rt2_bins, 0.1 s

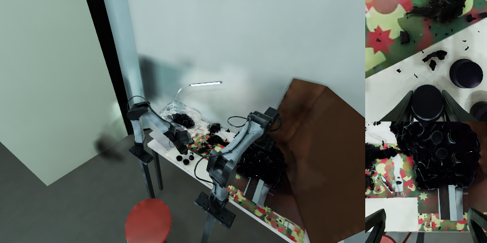R 279 -351 326, 49 1 -87, 1 -100 -1, 98. L 210 52 35, 38 -20 -90, -43 -90 2, 33. Camera -382 -388 881, 63 49 -61, 62 -79 0

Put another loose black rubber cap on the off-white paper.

0 128 128 128 128 128 128 0 128 128 128 128 129 128 181
